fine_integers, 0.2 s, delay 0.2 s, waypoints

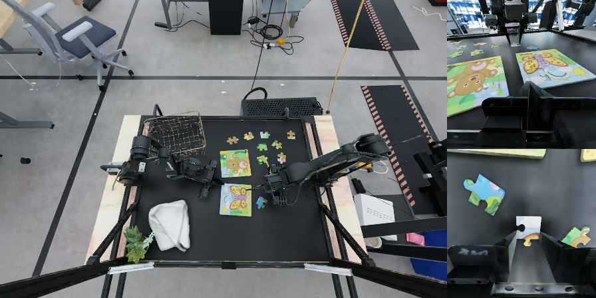R -46 -231 13, 0 9 -100, 100 -3 -1, 39. L -24 26 14, -24 -90 -36, -96 26 -1, 0. Camera -247 14 910, 42 0 -91, 0 -100 0
-4612,-23121,1263,-22076,-21398,-899,3940,-2404,2641,1350,12334,-16276,8559,0

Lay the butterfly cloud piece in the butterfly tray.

-4626,-23028,2976,-22193,-21323,-815,3528,-2455,2726,1075,12552,-16454,8478,0
